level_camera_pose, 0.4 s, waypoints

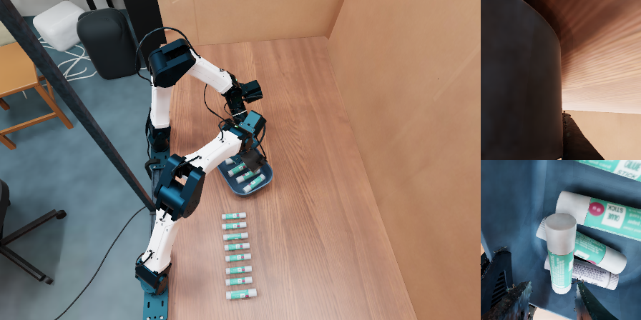R -5 955 597, -4 90 43, -71 28 -65, 30. L 35 976 637, 35 66 -67, 82 13 56, 4. Camera 1034, -1 87 50, 100 1 0
R499739399496590543429528435030 L509744409535566433582513556004

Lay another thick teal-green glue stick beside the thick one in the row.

R499743400494590542430526434030 L508745409534567434582514555000
